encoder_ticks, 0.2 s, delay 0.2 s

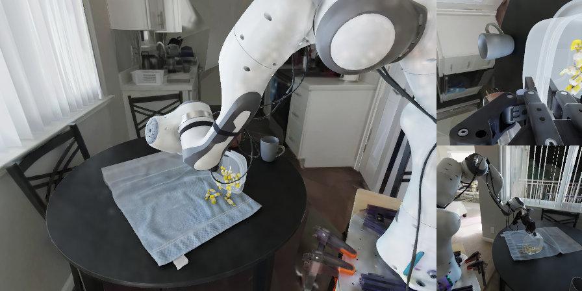R joints 43 42 -33 -105 -35 111 44, 572 -63 178, -13 -86 -50, 8 49 -87, 15. Camera 170 598 567, 50 -76 -42, -83 -55 0
2535,2523,1671,858,1646,3310,2548,15

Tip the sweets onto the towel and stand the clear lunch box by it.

2551,2584,1669,906,1631,3254,2562,0
